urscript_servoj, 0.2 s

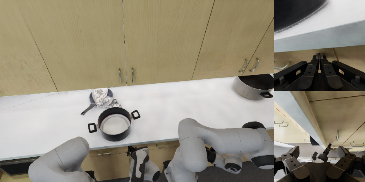R joints -100 79 12 -105 24 89 -122, 175 -469 -57, 50 86 15, 2 16 -99, 85. L joints 30 -91 -136 -125 -25 144 -138, 250 -21 -73, 82 41 -41, 26 -89 -37, 1. Camera -373 10 1149, 70 -9 -71, -13 -99 0
servoj([-1.7393, 1.3738, 0.2049, -1.8271, 0.4173, 1.5536, -2.1314]) # right
rq_move(1) # right
servoj([0.5301, -1.5944, -2.3735, -2.1861, -0.4429, 2.5129, -2.4133]) # left
rq_move(251) # left

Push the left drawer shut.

rq_move(0) # right
servoj([0.5302, -1.5893, -2.3719, -2.1938, -0.4615, 2.5152, -2.3863]) # left
rq_move(255) # left
